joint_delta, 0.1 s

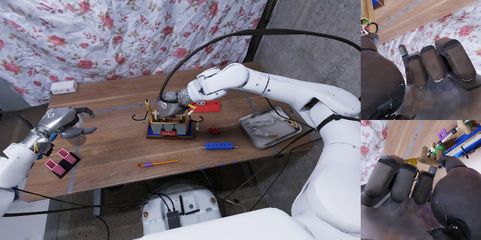R joints 23 -53 -77 -117 -45 38 34, 510 -7 253, 54 -14 -83, -25 -97 1, 7, tips -40 -147 232, -41 -164 235, -20 -140 138, -1 -141 133, 16 -150 128. L joints 95 62 -39 -118 9 -17 -16, 481 303 298, 27 -36 -89, 96 11 25, 38, tips -87 138 213, -87 190 218, -43 153 124, -25 150 119, -9 162 112. Camera 41 38 878, 56 -10 -83, -18 -98 0

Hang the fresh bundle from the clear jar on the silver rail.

R492501496505488500491493i500500500m500500500r500500500 L500500500500500500500502t500500500i500500500
